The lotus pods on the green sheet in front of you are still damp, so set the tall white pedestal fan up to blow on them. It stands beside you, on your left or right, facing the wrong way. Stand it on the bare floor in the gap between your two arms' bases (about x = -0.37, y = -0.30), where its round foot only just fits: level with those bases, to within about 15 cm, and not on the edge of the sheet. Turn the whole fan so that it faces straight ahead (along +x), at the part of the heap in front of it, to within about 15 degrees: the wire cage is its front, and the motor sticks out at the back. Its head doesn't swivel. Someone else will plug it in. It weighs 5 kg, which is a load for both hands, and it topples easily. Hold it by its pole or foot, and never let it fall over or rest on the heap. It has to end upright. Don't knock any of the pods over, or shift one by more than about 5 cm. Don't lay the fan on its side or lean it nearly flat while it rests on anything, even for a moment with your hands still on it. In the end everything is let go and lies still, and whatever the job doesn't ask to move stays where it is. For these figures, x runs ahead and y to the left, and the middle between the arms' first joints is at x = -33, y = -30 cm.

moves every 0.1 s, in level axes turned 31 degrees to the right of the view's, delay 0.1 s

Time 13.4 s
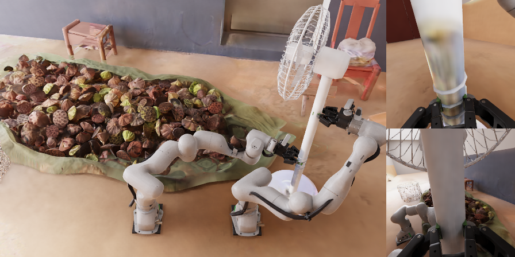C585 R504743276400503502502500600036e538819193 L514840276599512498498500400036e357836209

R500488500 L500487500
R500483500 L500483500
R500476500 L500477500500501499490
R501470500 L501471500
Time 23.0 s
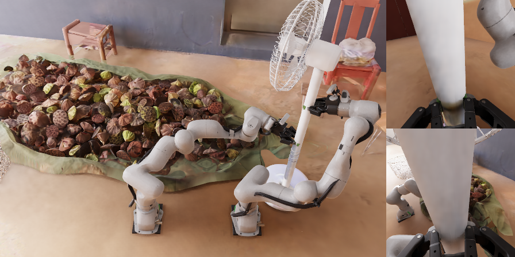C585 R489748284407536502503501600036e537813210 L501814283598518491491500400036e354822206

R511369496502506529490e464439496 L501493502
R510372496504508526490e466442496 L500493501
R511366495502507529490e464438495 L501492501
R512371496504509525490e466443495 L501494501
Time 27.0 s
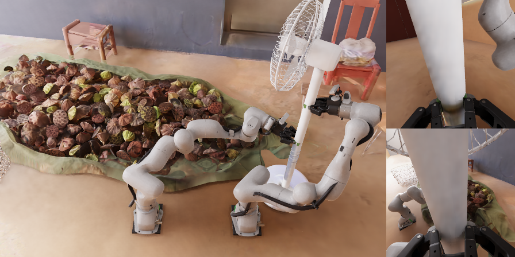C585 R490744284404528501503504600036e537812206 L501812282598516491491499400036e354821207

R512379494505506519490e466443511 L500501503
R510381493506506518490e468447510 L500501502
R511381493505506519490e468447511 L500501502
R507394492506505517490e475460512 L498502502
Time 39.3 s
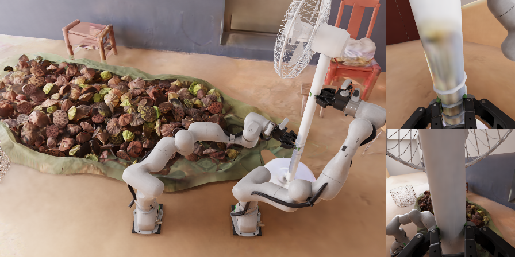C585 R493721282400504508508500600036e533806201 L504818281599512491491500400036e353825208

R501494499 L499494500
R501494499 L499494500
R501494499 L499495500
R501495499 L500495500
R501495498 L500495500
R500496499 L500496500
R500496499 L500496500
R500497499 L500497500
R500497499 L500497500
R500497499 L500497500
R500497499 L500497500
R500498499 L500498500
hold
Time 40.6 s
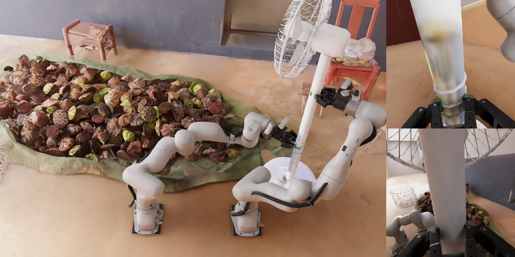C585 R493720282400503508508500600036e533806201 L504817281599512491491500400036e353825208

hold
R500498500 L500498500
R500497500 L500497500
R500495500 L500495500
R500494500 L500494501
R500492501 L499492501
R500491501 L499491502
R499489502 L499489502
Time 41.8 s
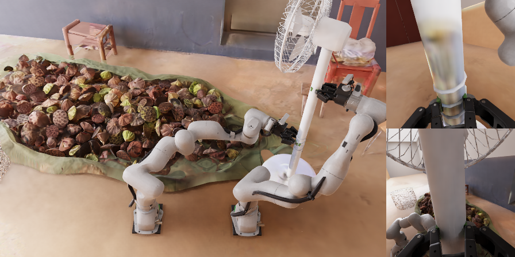C585 R492712283400503508508500600036e530801206 L502809282599511491491500400036e355823207

R498489504 L497489505
R497489505 L496489505
R497489506 L496489505
R495488506 L494489506
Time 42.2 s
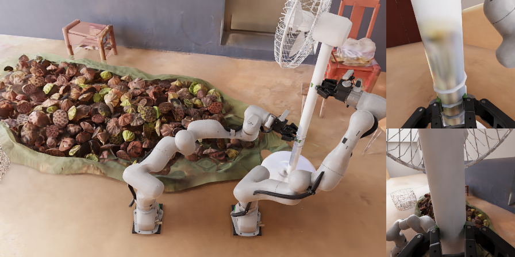C585 R490708285400503508508500600036e528798210 L501804284599511491491500400036e356822206

R494489506 L493489506
R491490506500501500490 L490490506
R489491507 L488491506
R487491507 L486492506
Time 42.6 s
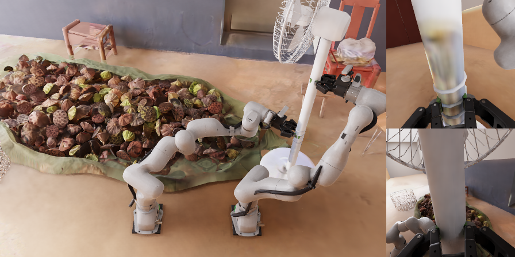C585 R486703287400503508508500600036e525795213 L497800286599511491491500400036e356820205

R487491507500502500490 L485492506499501501490
R487492506 L485492505
R487493506 L485493504
R486494505 L485494505
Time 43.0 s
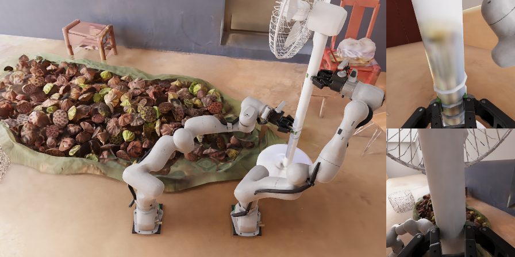C585 R481700289400503509509500600036e523793214 L491797288599512489489500401036e352819206

R485494506 L485494505
R486493506500502500490 L485493504500501500490
R486493505 L485493504
R486494505 L485494503
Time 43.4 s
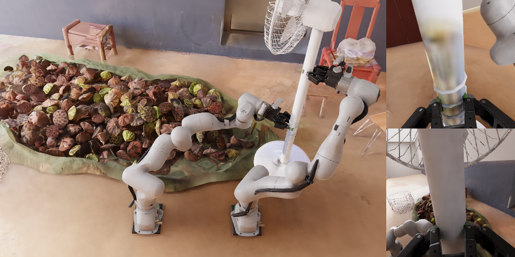C585 R474697291401503510510500599036e521791214 L485794289599512488488500401036e348817206

R486494505 L485495504
R486495505500502500490 L484495503
R486494505 L484494503500501500490
R486495505 L484495503
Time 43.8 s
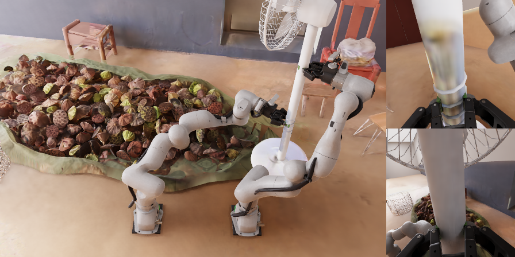C585 R467695292401503511511501599036e519789214 L478792290599512488488500401036e344816207

R487495506500502500490 L484496503
R487496505501502500490 L484496503499501500490
R486495504 L483495502
R486495504501503501490 L483496502
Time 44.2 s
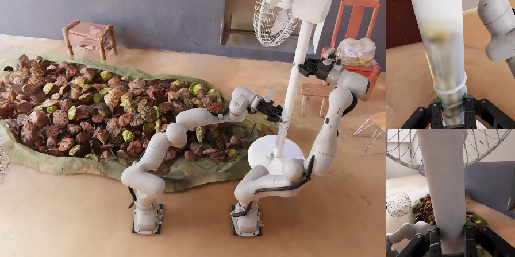C585 R461693293401503513513501599036e518787213 L472790291598512486486500401036e339815207

R486496503 L484496501500501500490
R487497503500503500490 L484497501
R487497503 L484497501
R486496503 L484496500499501500490
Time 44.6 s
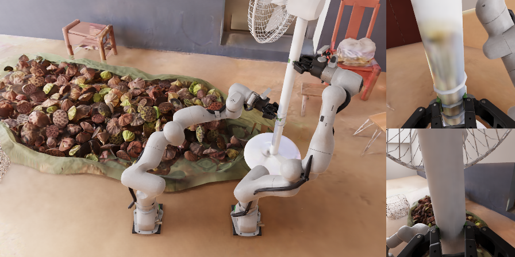C585 R454691293401503514515501599036e516786212 L465788292598512484484501401036e335814207

R488496503501502500490 L485496500
R494498503 L490498501
R497499502 L493499501
R497500502501502500490 L494499501
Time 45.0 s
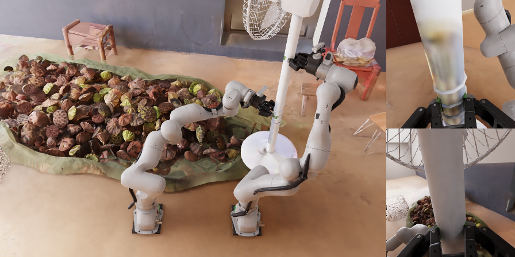C585 R449690293401503515515501599036e515785211 L460787291598512483483501401036e331814207

R495499502 L492499501499501499490
R497499503 L494499501
R498499503 L495499501e498496498
R499499502501502500490 L495499501e497496498
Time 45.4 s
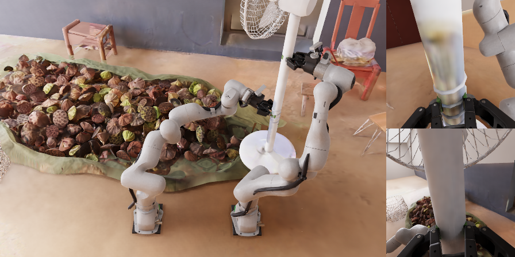C585 R447689293401503516516501599036e514784210 L458786291598511482482501402036e330813207

R498499502 L495499501
R499500503 L495500502
R501501504 L497500502
R502501503 L498501502
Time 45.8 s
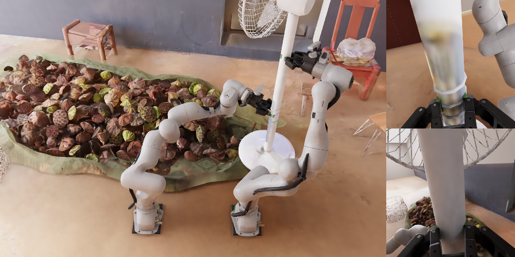C585 R445689293401503517517501599036e514784210 L456786291598511481481501402036e329812206

R503500503 L499500502
R503500503 L499500503
R504500503 L500500503
R504500503 L500500503
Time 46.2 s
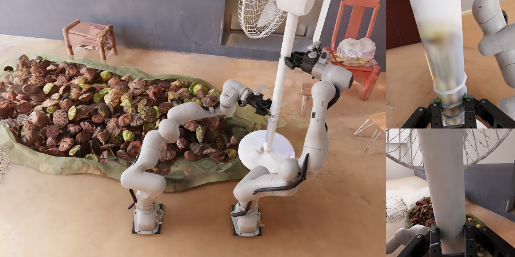C585 R445689293401503517517501599036e514784210 L456786291598511482481501402036e328812206

R504500503 L500500503
R503500503 L499500503
R503500503 L499500503
R503500503 L499500503
R503501503 L499500503
R503501503 L500500503
R502501503 L500500503
R502501503 L500500503
R502500502 L499500503
R502500502 L499500502
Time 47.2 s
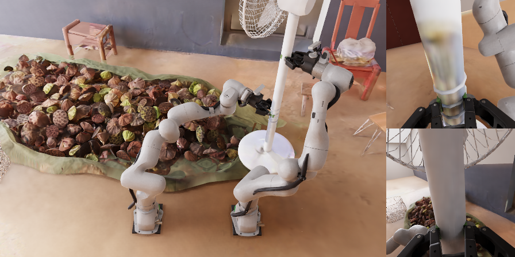C585 R445689293402503518518500598036e514784210 L456786291598511482481501402036e328812206

L499500502
L499500502
L499500502
R499500500 L498500502
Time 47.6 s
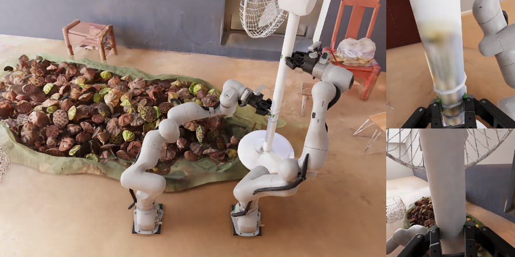C585 R445689294402503518518500598036e514784210 L456786291598511482482501402036e328812206

R497500500 L497500502
R494499500 L494499501499500500490
R492498499500501500490 L491498501
R489498498 L488497500499501500490
R487498498500502500490 L486498499
R485498497 L484498498499502500490
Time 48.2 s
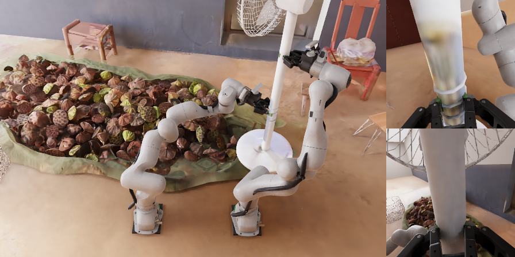C585 R441688293402503519519500598036e513783209 L452785291597511481480501402036e325812206

R484498497499502500490 L483497497
R484498496 L483497497
R485498495500502501490 L484498496499501500490
R485499494 L484498496499502500490
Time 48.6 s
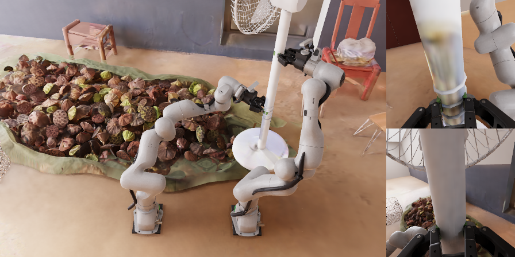C585 R435687292402503522522500598036e511782207 L445784289597512478478501402036e321811205

R485498494500502500490 L484498496
R484498494499502500490 L484498496499502500490
R484498494 L484498495
R484499494500502500490 L483498495498502499490
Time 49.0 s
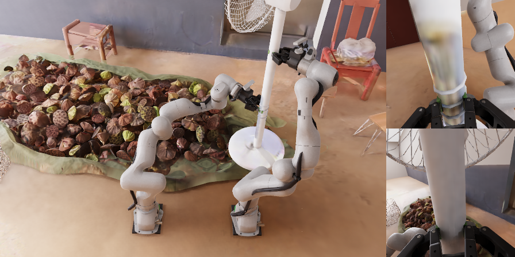C585 R428686290403503524524500597036e510781204 L438783287596512475475501403036e316810204

R485499494500502500490 L484499495
R486499494500503500490 L484498495498502499490
R486499494 L484498495
R486499495500503500490 L484499495499502500490
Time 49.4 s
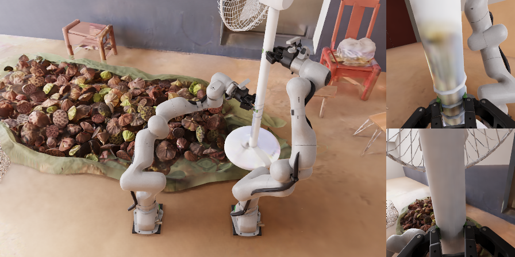C585 R422685288404503527527500596036e508780201 L432782284595512472472501404036e311810203

R486500494 L484499495
R486500493500503500490 L484499494498502499490
R487500493 L485499494498502499490
R487500494500503500490 L485500493498502499490
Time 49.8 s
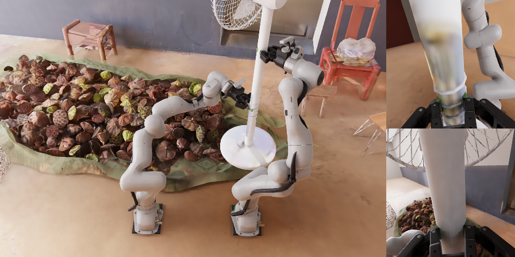C585 R416685285405503530530500596036e506779199 L426782281595512470469501405036e306809201

R487500493500503500490 L485500493498502499490
R487501492500503500490 L485500492498502499490e489497494
R487501492500503500490 L485500492498502499490e490497494
R489500492500503500490 L486500492498502500490
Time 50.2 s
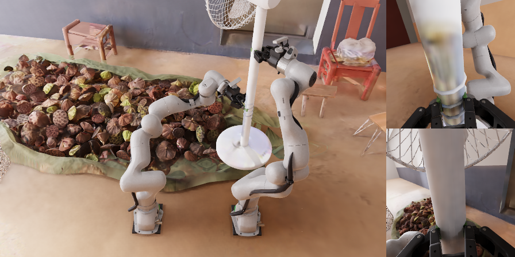C585 R409684281405503532533500595036e505778195 L420781277593512467466501406036e301809199

R489500491500503500490 L486499492
R489501491500504500490 L486500491498502499490
R489501491500504500490 L486500491498502499490
R489501492500504500490 L487500491498502499490
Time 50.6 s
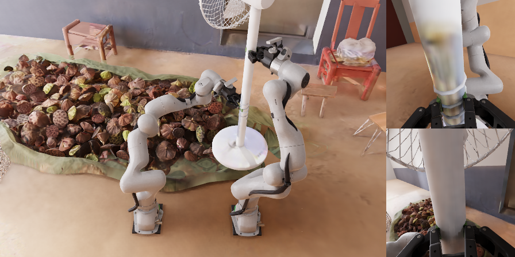C585 R404684277407503536536500593036e503778192 L414781273592513463463502407036e297808196

R491501492500503500490 L487500492497502499490
R491501491500503500490 L487500491497502499490
R491501490500504499490 L486500490497502499490
R491501490500504499490 L486500490498502499490
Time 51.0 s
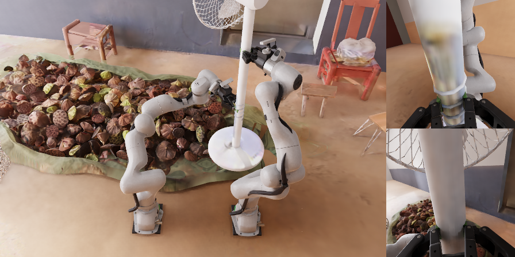C585 R399684273408503539539501592036e501778189 L409781268591513460460501409036e293808194

R492501490500504500490 L487500491497502499490
R492501492500504500490 L487500492497502499490
R492501491501504500490 L488500491497502499490
R493501490501504499490 L488500490497502499490
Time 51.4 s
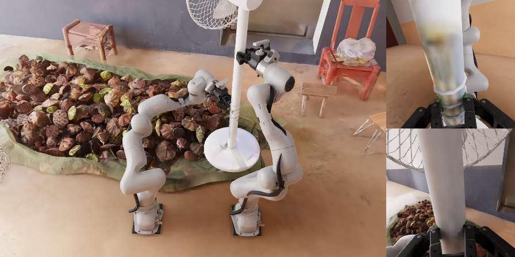C585 R394684268409503542542501591036e499778185 L404781263589513457456502410036e289808191

R495501491501503500490 L490500490497501499490
R498501496 L493500494497501499490e494499495
R500501498500503500490 L494500496497501499490
R500501498500503499490 L495499497
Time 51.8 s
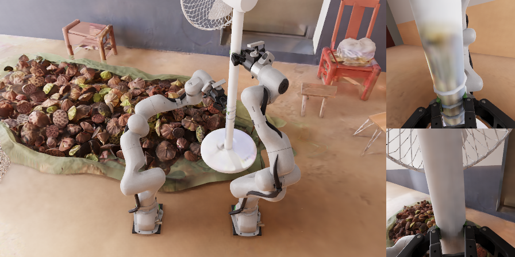C585 R391684264410503544544501590036e498778182 L401781259588513455454502411036e286808189

R499501497501503499490 L495500496
R500501499 L496500499
R502501500 L496500499497500499490
R502501500500503500490 L496500499497501499490
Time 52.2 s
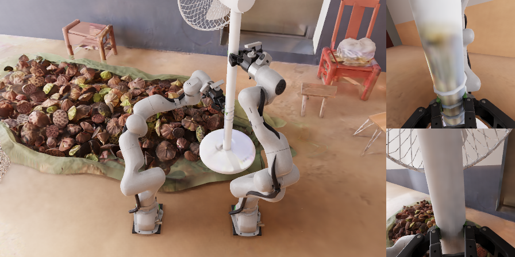C585 R389684261410503544544501590036e497778181 L400781257588513454453502412036e284807187

R502501500501503500490 L496499499497501499490
R502500501501503500490 L496499499497500499490
R502500502 L496499501497499499490
R503501503 L498499502497499499490
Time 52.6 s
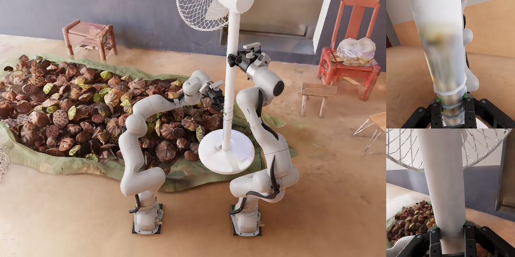C585 R389684260411503545545501589036e497778180 L399781255587513453452502412036e284807187

R504501504 L498499503497500499490
R505501505 L499499504497500499490
R504501505 L499499504497500499490
R504501505 L499499504497499499490
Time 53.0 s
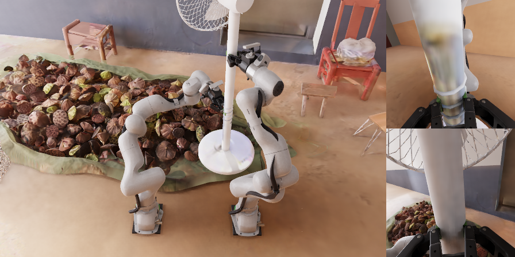C585 R389684260411503546546501589036e497778180 L399782255587513453452502412036e284807187

R503501504 L498499503497499499490
R503501503 L498499503497499499490
R502500502 L498499503497500499490
L498498503497500499490
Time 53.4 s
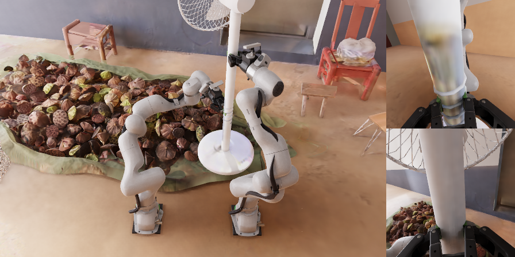C585 R389685261412503547547500588036e496779179 L399782255587513453452502412036e284807186

L498498503497500499490
L498498503497499499490
L498498503497499499490
L498498503497499499490
L498498504497500499490
L498498504497500499490
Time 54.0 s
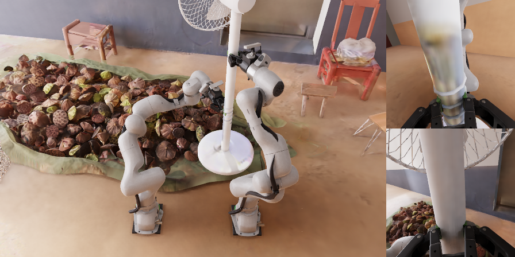C585 R390685261412503547547500588036e497779179 L399782255587513453452502412036e284807186

R499500499 L497498502497500499490
R497500497 L496498501497500499490
R496500495500501500490 L494499498497500499490
R495501493 L493499495497501499490
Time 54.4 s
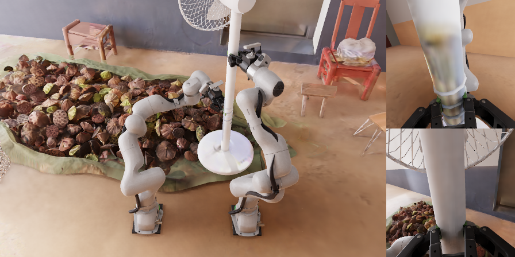C585 R389685260412503547547500588036e496779179 L399782255587513453452502412036e283807186

R494501490499502500490 L492499492497501499490
R494501489499503500490 L492499491496502499490
R493501487500503500490 L491499489496502499490
R493501486500503500490 L490499489497502499490
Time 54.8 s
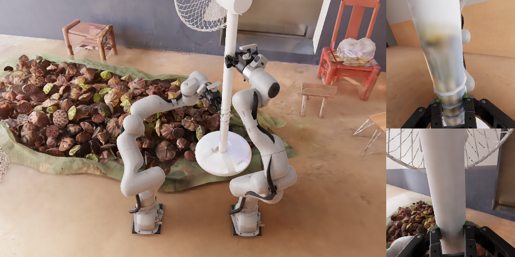C585 R387685256413504550550500587036e494779176 L396782250585513450449502414036e281807184

R493501485500503501490 L490499488497502499490
R494501484500503501490 L490499487497502499490
R494501485499503501490 L491499487496502499490
R494501486499503501490 L491499488496502499490
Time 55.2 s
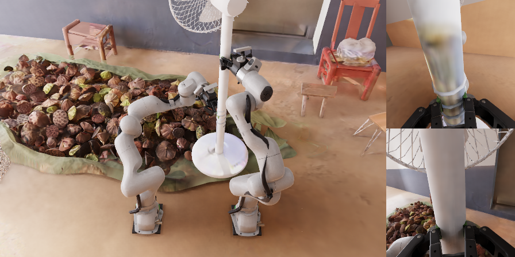C585 R384685250415503553553499585036e492780172 L393782243584514447446502416036e277808181

R494501486499503501490 L492499488496502499490
R495501485500504500490 L492499488496502499490
R496501484500503500490 L493499487496502499490
R496501485500503500490 L493499487496502499490
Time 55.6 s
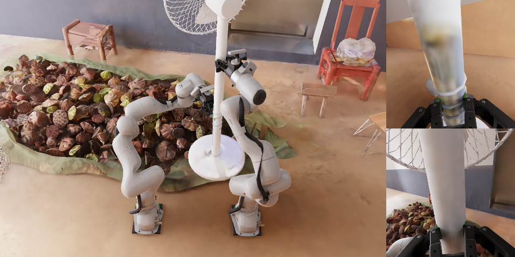C585 R381686243417504556556499583036e490781168 L390783237581514444443502418036e274808178

R497500486500503501490 L493499487496502499490
R497500487499504501490 L493499487496502499490
R497501486499504501490 L493499486496502499490
R498501486500504501490 L494499487497502499490
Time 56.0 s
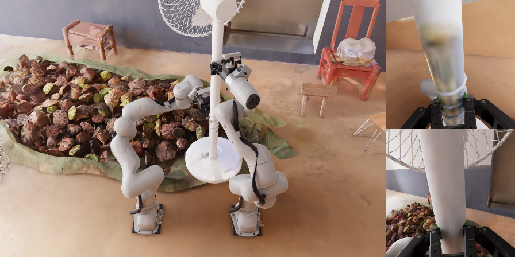C585 R379686236419504559559500581036e488783164 L388783230579514441440501420036e272809175

R498501487500504501490 L495499487497502499490
R499501487500504500490 L495499488496502499490
R499502488500504500490 L495500487496502498490
R499502489500504501490 L495500487496502498490
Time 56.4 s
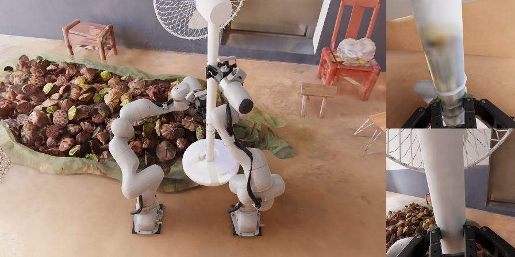C585 R378687229421504561561499579036e486786160 L387784224577514438437502422036e269809172

R500503488500505501490 L495501486496502499490e494502493
R501503489500505501490 L496501487496503499490e495501493
R501503489500505501490 L497501487496502499490
R501503490500504501490 L497501488496502499490
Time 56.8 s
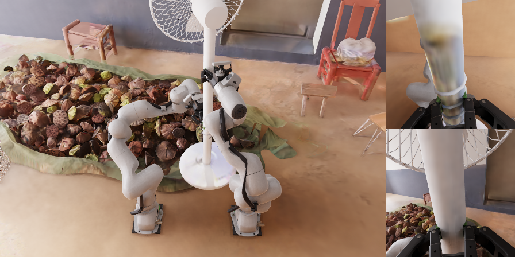C585 R377688223424504565565500576036e484788156 L385786216574514434433501425036e267810169

R501503489500504501490 L497501488497502499490
R501504490500505500490 L497502487496502499490
R502504490500505500490 L498502487496502499490
R502504491500505501490 L498502487496502499490
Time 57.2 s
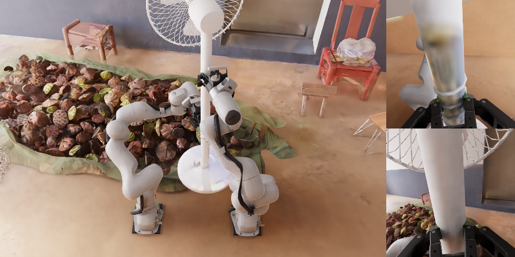C585 R377690216426504568568499574036e483791152 L385788210571514431431502428036e265810166

R504503491500505501490 L499501487496502499490
R505503491500505501490 L500501487496502499490
R505504491500505501490 L500502488496502499490
R505504492500505501490 L500502488496502499490
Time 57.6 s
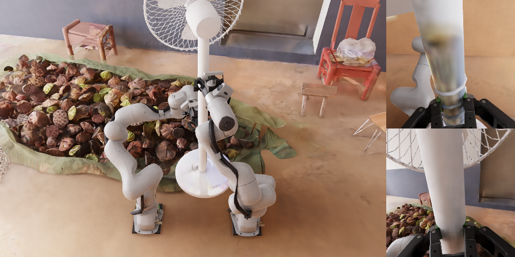C585 R378693209429504571571500571036e482795148 L386790203569514429428501431036e264811164

R504504492500505501490 L500502489496502499490
R505504493501505501490 L500502488496502499490
R505505493501504501490 L501502488496502499490
R505505494500504501490 L501502490496502499490
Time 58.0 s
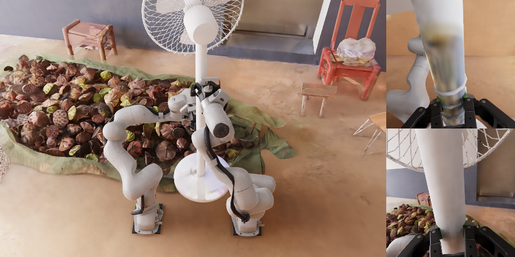C585 R379695203432504573573500568036e481798145 L386793197566515426425501434036e263812162

R504502499500504501490 L500500494496501499490
R504501502500504501490 L500498496496501498490
R500500500500500500490 L500500500500500500490
R500500500 L500500500
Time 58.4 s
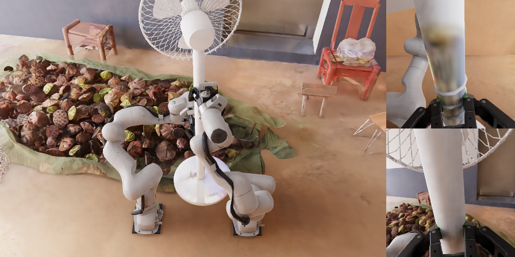C585 R379697198432504573573499568036e482800144 L387795194564516425424502435036e262812161

R499497507 L498496505
R499492519 L497491513496499499490
R498486532 L495486519494499499490
R497481542498503503490 L494481524493499498490
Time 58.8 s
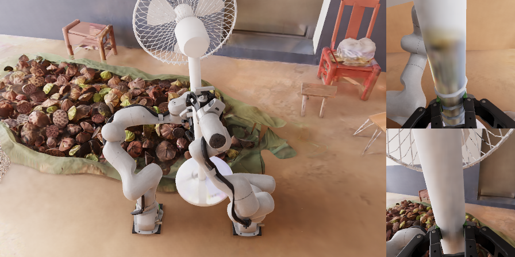C585 R379701190430505571571494571036e484801143 L388798192563523426423507436036e262811160

R495475555497503505490 L492474530489499498490
R493472564499504504490 L489467538487499498490
R496476554500505503490 L486460540483500497490
R496465562501505507490 L486456549483499494490
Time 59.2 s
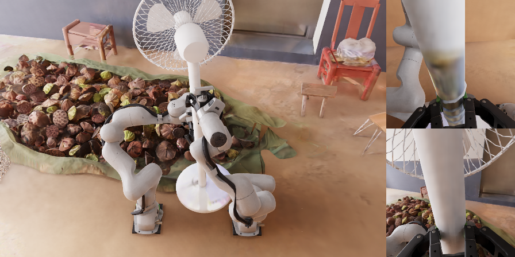C585 R378705188428511569568493573036e486802144 L390805186560535429422510439037e263808157

R493448582501507510490 L481439567475497492490
R492452594500508507490 L476428577468496490462
R489436611500509511490 L473415586462494488461
R484417639500511514490 L468399599454491486461
